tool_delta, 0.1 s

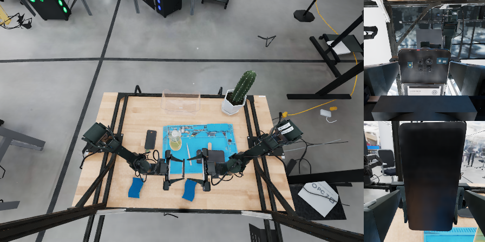R 42 712 75, -100 0 0, 0 -3 100, 79. L 11 768 76, 100 2 -2, 2 -2 100, 77. Camera 929, 1 91 41, 100 -1 0

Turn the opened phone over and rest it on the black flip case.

R499499504500500500501 L500500500500500500483
